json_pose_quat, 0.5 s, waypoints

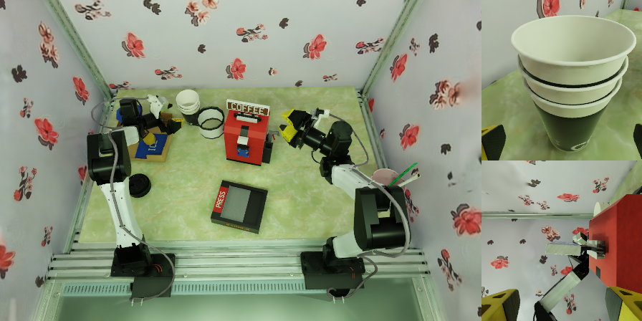R 388 -152 265, 60 80 1, 2 0 -100, 60. L 564 241 97, 57 -78 -27, -81 -59 2, 93. Camera -158 -15 985, 49 0 -87, -1 -100 -1
{"right": {"position": [0.388, -0.152, 0.265], "rotation": [0.671, -0.669, 0.219, -0.233], "gripper": 0.060}, "left": {"position": [0.564, 0.241, 0.097], "rotation": [0.278, 0.714, -0.356, 0.535], "gripper": 0.093}}

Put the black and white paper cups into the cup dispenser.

{"right": {"position": [0.387, -0.152, 0.265]}, "left": {"position": [0.585, 0.205, 0.093], "rotation": [0.264, 0.710, -0.366, 0.541]}}
